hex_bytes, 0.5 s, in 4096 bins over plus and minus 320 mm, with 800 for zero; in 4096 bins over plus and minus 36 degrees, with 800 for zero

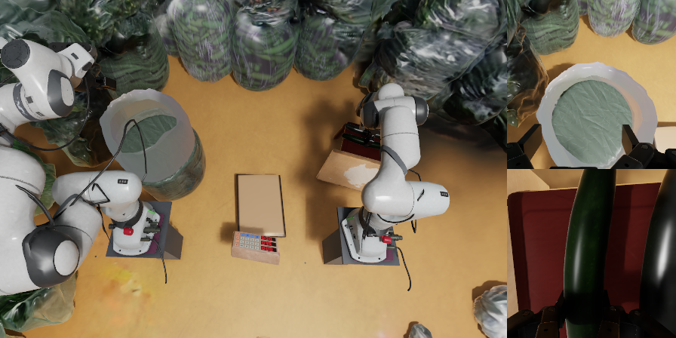R 690 1400 840, -6 98 -18, 30 19 94, 39. L -515 757 667, 3 87 50, 100 -2 -2, 88. Camera 1665, 1 90 43, 100 -2 0

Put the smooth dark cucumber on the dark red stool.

8037FB7E9814800800566800800800800800800000
